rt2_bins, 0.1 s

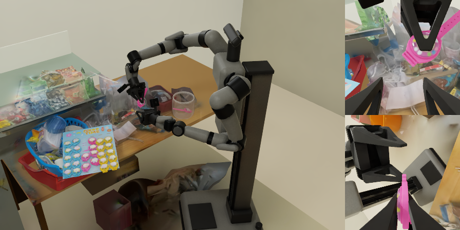R 417 -170 259, -29 68 -67, 55 -46 -70, 10. L 418 -112 231, 61 -79 -5, -78 -58 -22, 50. Camera 427 1519 1322, -9 -82 -56, -99 11 0

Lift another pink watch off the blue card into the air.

0 113 115 127 119 123 131 255 147 139 129 134 139 137 110
